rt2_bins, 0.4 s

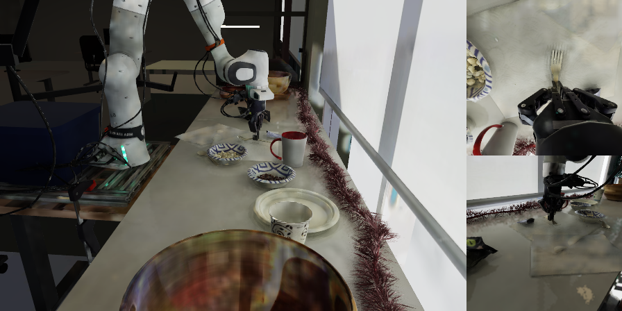R 465 198 30, 2 0 -100, 26 96 0, 9. Camera 509 -1140 477, -10 92 -37, 99 10 0

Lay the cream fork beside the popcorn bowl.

0 124 118 150 127 128 84 254
